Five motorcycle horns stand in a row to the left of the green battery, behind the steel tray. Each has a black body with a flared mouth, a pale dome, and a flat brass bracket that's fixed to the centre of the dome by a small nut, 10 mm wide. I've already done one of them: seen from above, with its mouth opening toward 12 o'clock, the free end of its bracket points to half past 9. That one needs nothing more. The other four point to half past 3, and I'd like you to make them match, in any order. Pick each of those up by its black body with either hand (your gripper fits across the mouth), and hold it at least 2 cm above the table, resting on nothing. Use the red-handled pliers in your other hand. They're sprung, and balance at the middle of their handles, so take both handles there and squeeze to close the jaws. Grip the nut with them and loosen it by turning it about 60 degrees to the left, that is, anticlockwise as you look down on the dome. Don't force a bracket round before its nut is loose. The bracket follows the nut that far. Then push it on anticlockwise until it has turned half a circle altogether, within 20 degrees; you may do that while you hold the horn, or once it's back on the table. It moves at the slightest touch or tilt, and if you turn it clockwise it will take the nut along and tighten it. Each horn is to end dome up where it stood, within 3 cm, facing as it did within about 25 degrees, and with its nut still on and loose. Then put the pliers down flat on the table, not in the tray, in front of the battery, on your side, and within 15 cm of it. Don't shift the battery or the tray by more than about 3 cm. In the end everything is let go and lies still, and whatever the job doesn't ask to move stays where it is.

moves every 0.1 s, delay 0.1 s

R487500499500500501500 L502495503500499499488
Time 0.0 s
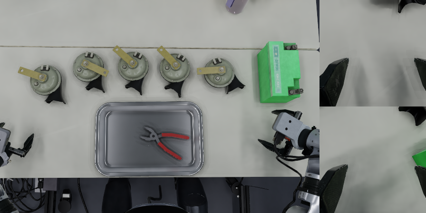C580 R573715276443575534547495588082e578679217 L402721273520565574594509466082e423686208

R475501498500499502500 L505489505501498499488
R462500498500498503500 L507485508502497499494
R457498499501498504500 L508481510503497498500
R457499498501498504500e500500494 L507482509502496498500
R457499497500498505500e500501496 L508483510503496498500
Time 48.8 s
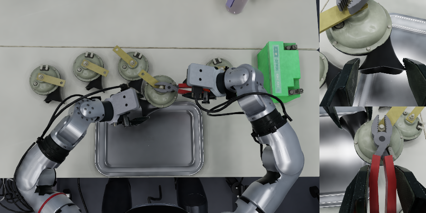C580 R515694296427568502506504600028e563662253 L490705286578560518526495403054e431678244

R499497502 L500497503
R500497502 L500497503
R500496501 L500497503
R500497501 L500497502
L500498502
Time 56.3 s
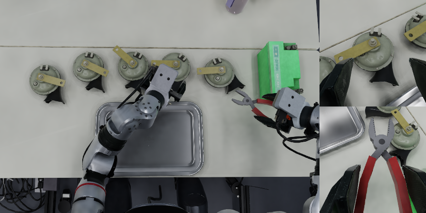C580 R562693285431566530543503590051e578656227 L509706309540559571588499452062e464690253

L499504528500494501460
L499504528500495500464
L501502533500495500476
L500501528501495500494
L498504524500495501500
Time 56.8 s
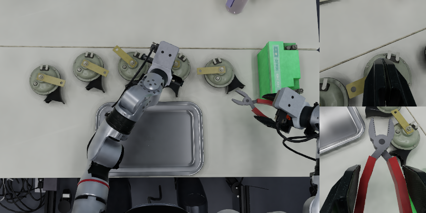C580 R562693285431566530543503590051e578656227 L509707324533559574592498461000e470679258

L498503525500495501500
L498501520501496501500
L490507510500496502500
L490515504
L496517500
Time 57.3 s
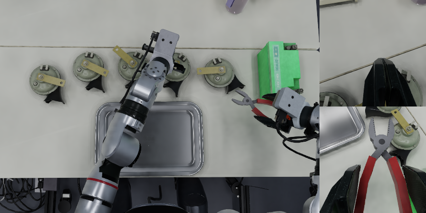C580 R562693285431566530543503590051e578656227 L509708330529560575594498465000e479669259

L498511501
L498504501
L499499502
L500499502
L500498502
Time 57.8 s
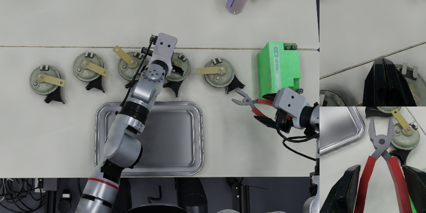C580 R562693285431566530543503590051e578656227 L508712330529559575594497466000e479670259

L500498502
L500498502
L500498501
L500498501
L501498501
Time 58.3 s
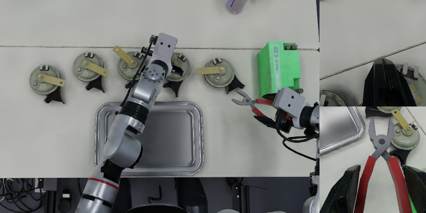C580 R562693285431566530543503590051e578656227 L508712330529559575594498465000e479670259

L501498501
hold
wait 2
L499504500501500500500
L497507499
L496511499
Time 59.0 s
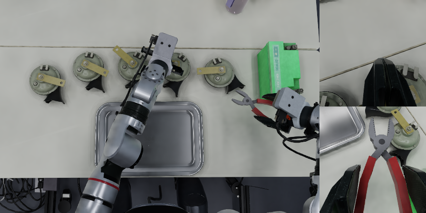C580 R562693285431566530543503590051e578656227 L508713330529558576594499465000e478672258

L495512498
L489507491
L485502483
L492495474
L499492471501503498500
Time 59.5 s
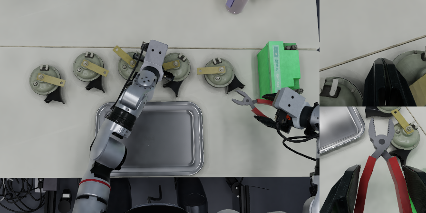C580 R562693285431566530543503590051e578656227 L502717327526559576594501467000e469682257

L503493470500502498500
L504494470
L510495472
L513497474
L519498480
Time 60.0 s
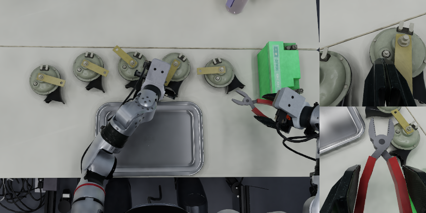C580 R562693285431566530543503590051e578656227 L504716314528558576593502464000e463692251

L522499483
L521501490
L520503494
L511505497
L503503500
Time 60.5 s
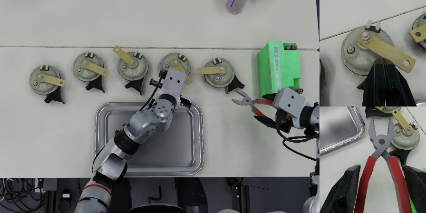C580 R562693285431566530543503590051e578656227 L515715309530558576593500463000e469694249

L492496495
L485489489
L483477485
L482470484
L488480488
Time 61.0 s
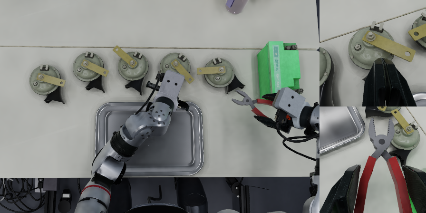C580 R562693285431566530543503590051e578656227 L510708305528557577594502465000e468695249

L494492493
L499500497
L499502498
L500502498
L500502498
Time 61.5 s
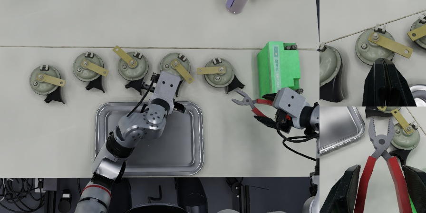C580 R562693285431566530543503590051e578656227 L508705304528558577593501464000e468695249

L499502498
L499502499
hold
hold
hold
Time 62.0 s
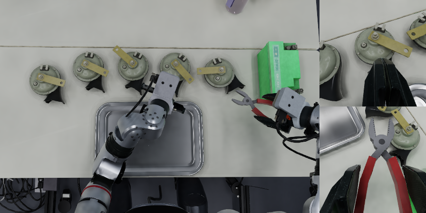C580 R562693285431566530543503590051e578656227 L508705304529558576594500465000e467695248

L489502499501501500540
L478503498501502499540
L468502498502503499540
L465500497503504498539
L469500497503504498526
L472499497503504498511
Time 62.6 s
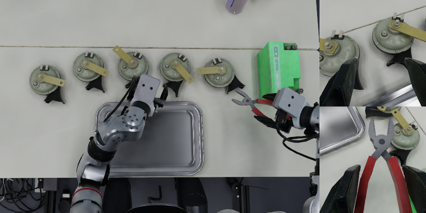C580 R562693285431566530543503590051e578656227 L496708303531557576593500462064e457697246

L476498498503503497500
L476498499503502498500
L480497500503501498500
L484497502
L486497503502500499500
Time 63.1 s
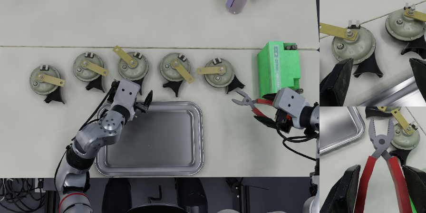C580 R562693285431566530543503590051e578656227 L486709301536555575591499458070e445697241

L487498503
L486498503
L487498502
L487498503502499500500
L487498503
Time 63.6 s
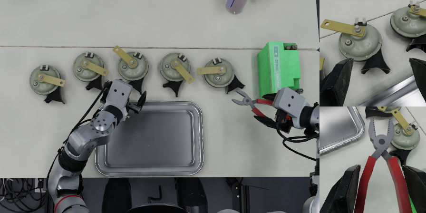C580 R562693285431566530543503590051e578656227 L482709301538554575590498456070e441696239

L487498503
L490498503
L493497503
L494497503
L494498503
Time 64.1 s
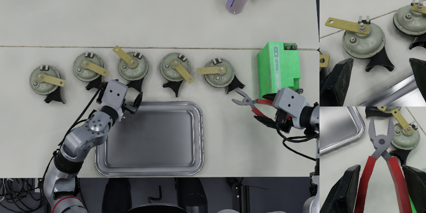C580 R562693285431566530543503590051e578656227 L480709301538554575590498456070e439695238

L494498503
L494498503
L495499503
L497499502
L498500501
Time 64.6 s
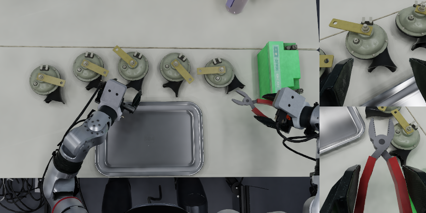C580 R562693285431566530543503590051e578656227 L479709301537553576590499457070e439695238

hold
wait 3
L503512501498500501500
L507522502495500502500
L507521501495500502500
L508519502496501502500
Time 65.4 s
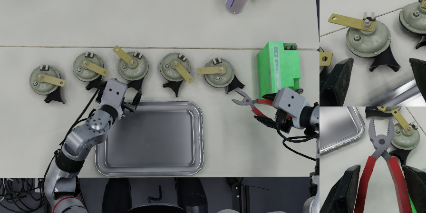C580 R562693285431566530543503590051e578656227 L479714302535557574591499458070e440696238

L509515505
L509516506498501501500
L508514506
L507511505
L506506503
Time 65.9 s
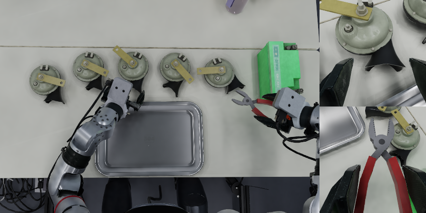C580 R562693285431566530543503590051e578656227 L481720304534560573591499459070e442696239

L507504503
L507504503
L507504504
L507504505
L507503504
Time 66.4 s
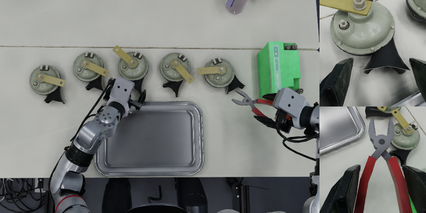C580 R562693285431566530543503590051e578656227 L481723305534560573591499459070e443697239

L506501503
L505499501
L505498501
L505498500
L505498500
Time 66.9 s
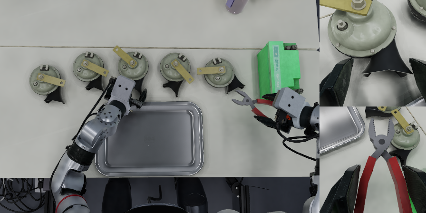C580 R562693285431566530543503590051e578656227 L482725306534560573591499459070e444697240

L504498500
L503498500
L502498500
L502498500
L502499500
hold
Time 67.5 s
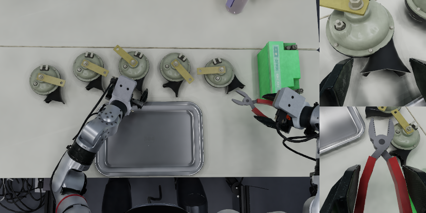C580 R562693285431566530543503590051e578656227 L483724306535560572591499458070e444697240

hold
hold
hold
L500499500499500501460
L500500500499500501460
L500500500499500500460
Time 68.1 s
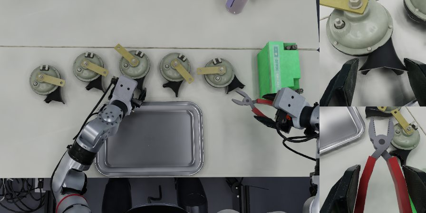C580 R562693285431566530543503590051e578656227 L483724306535560572590499457055e444697240

L499501500500500500460
L499501500500500500460
L499501500500500500460
R488498500499502499500 L499487500
R475496499499503499500 L499473500
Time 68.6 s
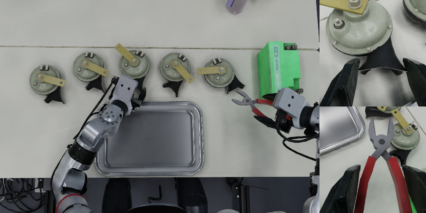C580 R562693285432566531543503590051e578655227 L483724306535560572590499457054e444696241

R462494498499503499500 L501461499
R457492499500503500500 L502453500
R457492498500504499500 L502455498502501499490
R457493499499504499500 L508466488501505498490
R457494499499504499500 L513475481501508498490
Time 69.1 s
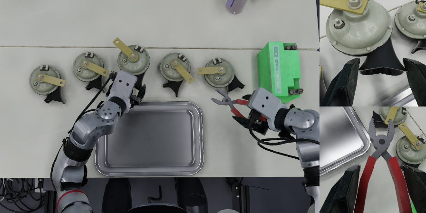C580 R547691284436568534549502587051e578652225 L484710304535561571590500456054e445693245

R457494500499504499500 L516480476502510498490
R459496501 L519487471502511499490
R463496503 L519494470502511499490e493501495
R470498504499501499500 L518498471501510499490e489499494
R476498503 L515499477501508499490
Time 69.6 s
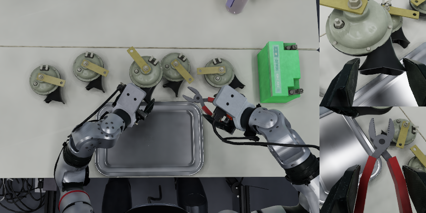C580 R528688286438569536552502585051e576655233 L490705293545560566582501443054e445694244

R484498502 L516499481499507497490
R486498502500501500500 L510499486500505498490
R487497503 L508499489500504499490e491495499
R487497503 L509499489500504499490e490494499
R490497504 L508499490500504499490
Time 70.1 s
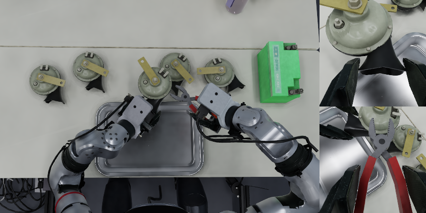C580 R522688286439571536553502584051e574657239 L494705287551560562577500436054e443693243

R490497504 L509497492501503497490
R490497503 L506497493501503498490
R490498503 L505498494
R491498502 L504499494500502499490
R493498502 L503500496e496497500
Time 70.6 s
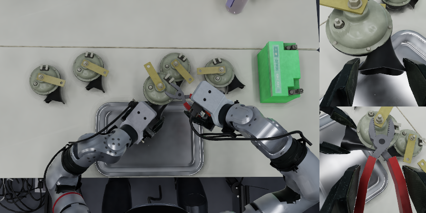C580 R519688287439570537554502584051e572657242 L497705283555559560574500433054e441693243

R496498501 L502500498e496497500
R497499501
R497498501 L502497501
R497498501 L501497501
R497499501 L501497501
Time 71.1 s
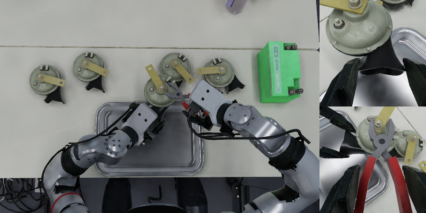C580 R518688287439570537554502584051e571657242 L497705282555559559573499432054e440692243

R498499501 L500497501
R498499501 L500498501
hold
hold
hold
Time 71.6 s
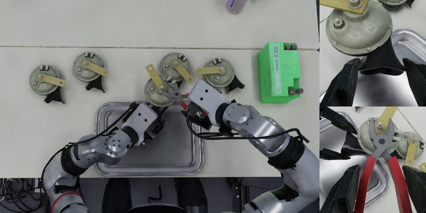C580 R517688287439570537553502585051e571658243 L498705282556559559573499432054e440692243

hold
R497504502500501500500
R494508504
R493510504501502500500
R496508502
R497507501
R495507500
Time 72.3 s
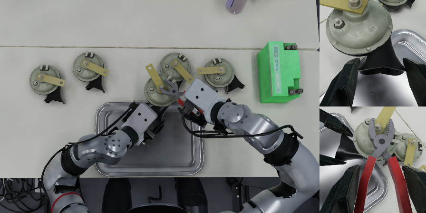C580 R516690289440570540555500583051e570659245 L498705282556559559573499432054e440692243

R495508501
R496508501500501500500
R496508502
R497506501
R498504499
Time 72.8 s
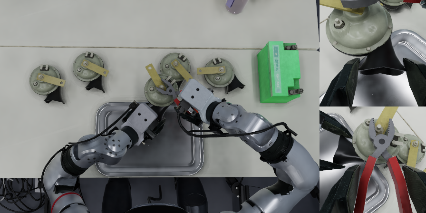C580 R513692290440569540556500583051e569661246 L498705282556559559573499432054e440692243

R500502499
R500502499
R500502499
R500502499
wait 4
R500500499500500500460
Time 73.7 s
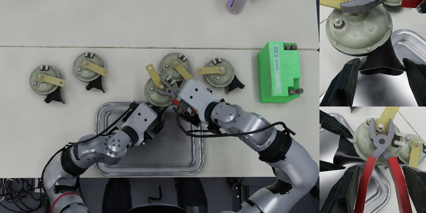C580 R513693290440569540556500583051e569662246 L498705282556559559573499432054e440692243

R500500500500500500460
R500500500500500500462
R500499500500500500472
R500499500500500500472
R500499500500500500472
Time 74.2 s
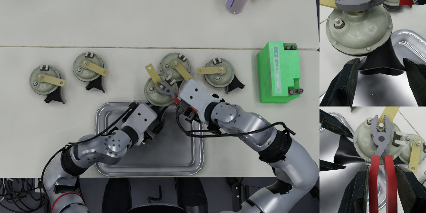C580 R513693290440570540556501583030e569662246 L498705282555559559573499432054e440691243

R502499503500493500490 L497500501500508500490
R504499506500485500490 L493500502500516500490
R504499509501480500490 L491500504500522500490
R504498510502479500490 L491499506501523500490
R503498508502486500490 L495499505501515500490
R502499507501487500490 L496501504501513500490
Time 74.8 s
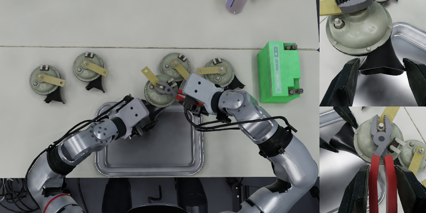C580 R514694293432569525537502593030e568661247 L494705284568559543554498416054e434685242

R502499506501487500490 L496501504500514499490
R502498508502487500490 L495500506501514499490
R502498507502486500490 L496500506501515499490
R501498507501486499490 L495500506500515500490
R501497508502485500490 L494500506501515500490
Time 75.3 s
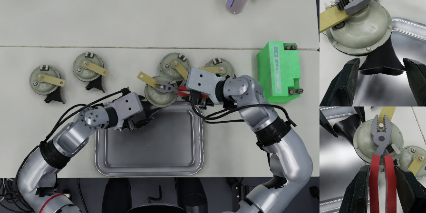C580 R515694295428569512519503598029e566661250 L491705286576559527536497407054e431680242

R501497505502490500490 L497500504501510499490
R500498502501495500490 L499500502501505499490
R500498501
R499497501 L500498501
R499497501 L500498501
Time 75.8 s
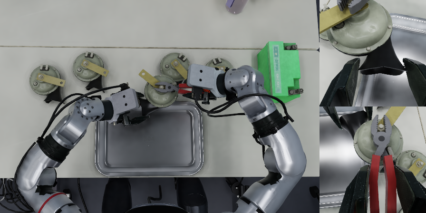C580 R515694297427568504509503600028e563662252 L490705287579559519525497403054e431678244

R499497501 L501498501
R499498500 L500498501
L500498501
hold
hold
R500500501501500500521
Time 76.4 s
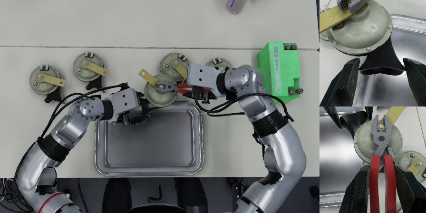C580 R515693297427569505509502600028e563661252 L490705287579559519525497403054e431678244

R500500500501500500521
R500500500500500500516
hold
hold
hold
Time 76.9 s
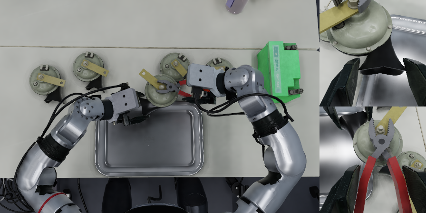C580 R515693297427568505508502600051e563661252 L490705287579558519524498403054e431678244

hold
R502495499500503500500
R502490498500505500500
R505485494500508500500
R507483491500511501500
R507489491500509501500 L499500504499495500490
R504496492499505501500 L498500507499490500490
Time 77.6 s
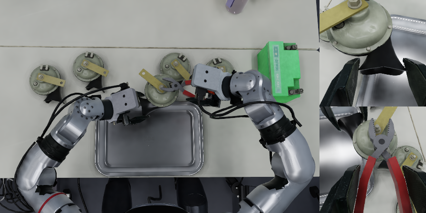C580 R518689296429569514520501598052e566659249 L490705287579558519525497403054e431678244

R505502494499503501500 L498499512499484500490
R507503495499503501500 L498499513499481500490
R508503495499503501500 L497500515498478500490
R508503495499503501500 L495501516498477500490
R510504494499504502500 L495500516498477500490
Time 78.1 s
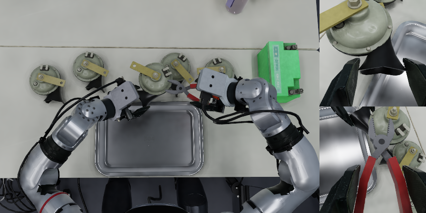C580 R521689294430569517525501597052e569658245 L489704293571559539550497413054e433680244

R511504493500505502500 L494500516498477501490
R512503492500505502500 L494500516498477501490
R511502492500505502500 L493501516498477501490
R512503492500505502500 L492502516498477501490
R513504492500505502500 L490503517498476501490
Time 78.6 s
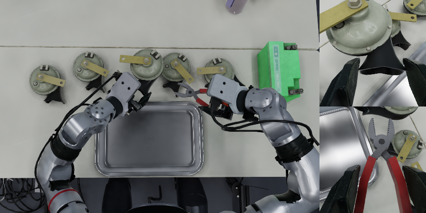C580 R527691291431568523533502594052e573658239 L488703300553560560577496436054e440686247

R512503493500505502500 L491508514498479501490
R510503493500504502500 L493514512499482501490
R509502494500504501500 L494526507499489502490
R508502495500504501500 L498531504500494502490
R505501496 L499525502501498503490
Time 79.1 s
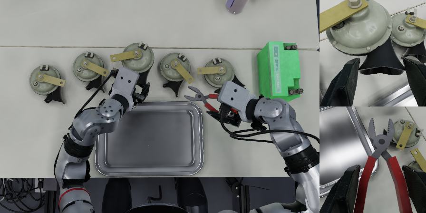C580 R533692288432568528540502592052e576656234 L486708305536561570591494458054e447692247

R504502497 L502522500
R504502497499502501500 L502520500
R505502497 L501521499
R504502498 L501518499
R503502498 L502513499
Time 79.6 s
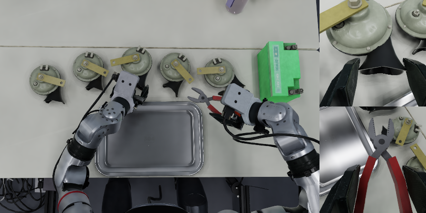C580 R534692287432567530542502591052e577656231 L485718305534562571591495460054e446695244

R503502498500502501500 L502511499
R504502498 L502511498
R504502498 L502511498
R504502498 L502511498
R504502497499502501500 L502511498
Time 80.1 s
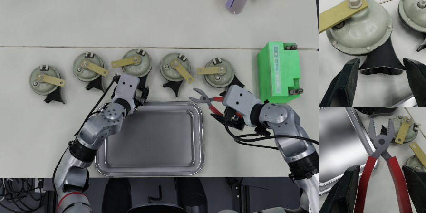C580 R535693286433567531543501590052e577655230 L485721306534561571592495460054e446696242

R503502498 L502508498
R502502498 L502505498
R502501499 L503503498
R502501499 L503503498
R502501499 L502502498
